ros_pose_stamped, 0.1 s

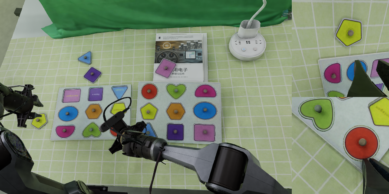R 222 180 19, 34 32 -88, 68 -73 0, 4. L 285 496 85, 15 -3 -99, 99 0 15, 31. Camera 1 -5 837, 41 13 -90, 6 -99 -12
right_pose: {position: {x: 0.2215, y: 0.1803, z: 0.0188}, orientation: {x: -0.904, y: -0.354, z: -0.223, w: 0.090}}
right_gripper: {position: 0.0043}
left_pose: {position: {x: 0.2845, y: 0.4958, z: 0.0851}, orientation: {x: 0.705, y: 0.705, z: 0.041, w: 0.063}}
left_gripper: {position: 0.0310}

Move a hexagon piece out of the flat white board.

right_pose: {position: {x: 0.2202, y: 0.1777, z: 0.0147}, orientation: {x: -0.906, y: -0.354, z: -0.217, w: 0.082}}
left_pose: {position: {x: 0.2910, y: 0.4514, z: 0.0936}, orientation: {x: 0.854, y: 0.513, z: 0.080, w: 0.030}}
left_gripper: {position: 0.0321}
